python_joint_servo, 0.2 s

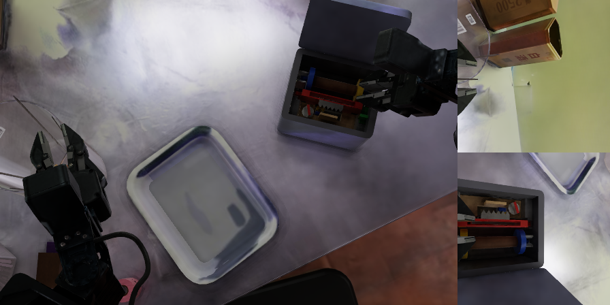R joints 1 -41 9 -121 14 55 69, 405 -263 145, 27 45 -85, 87 -49 1, 17. L joints 12 19 -7 -153 41 65 49, 414 201 294, 92 12 -37, 9 -99 -9, 24. Camera 206 25 1006, 19 -5 -98, -26 -97 0
right.servo_j([0.012, -0.712, 0.150, -2.110, 0.241, 0.954, 1.201])
right.gripper.move(0.017)
left.servo_j([0.207, 0.331, -0.119, -2.670, 0.723, 1.127, 0.859])
left.gripper.move(0.024)

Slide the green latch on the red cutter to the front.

right.servo_j([0.019, -0.707, 0.152, -2.098, 0.241, 0.934, 1.186])
right.gripper.move(0.018)
